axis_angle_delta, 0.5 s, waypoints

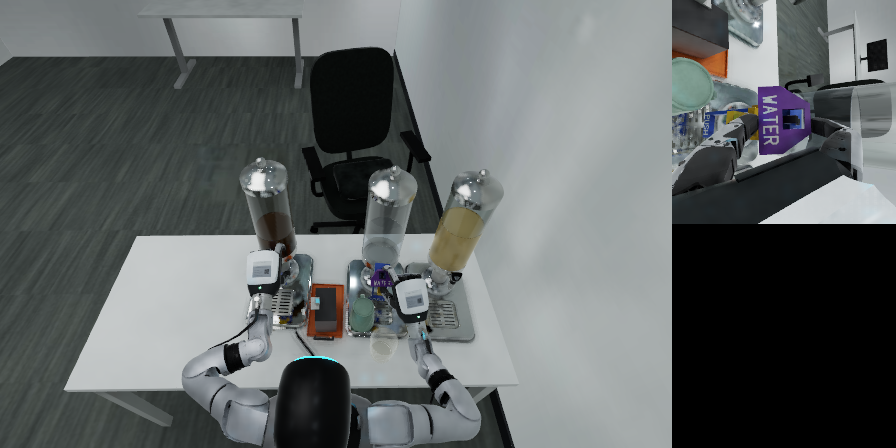R 394 -162 255, 74 48 -46, 53 0 85, 51, tips 12 100 172, 9 172 179, -1 112 104, -22 117 102, -41 127 102. L 419 133 296, 66 -36 -66, 74 15 66, 61, tips 13 97 166, 19 179 178, 17 112 102, 38 117 97, 57 126 94. Camera -128 -36 1108, 65 2 -76, 4 -100 0

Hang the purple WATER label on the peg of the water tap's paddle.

right position: 0.4 0.0 -0.8; rotation: 0.25 0.97 0.00 0.5; gripper: 0.1; thumb: 0.0 0.0 0.0
left position: 0.0 0.0 0.0; rotation: -0.09 0.68 -0.73 0.5; gripper: 6.6; thumb: 0.0 -0.1 0.0; index: 0.0 -0.1 0.0; little: 0.0 0.0 0.0
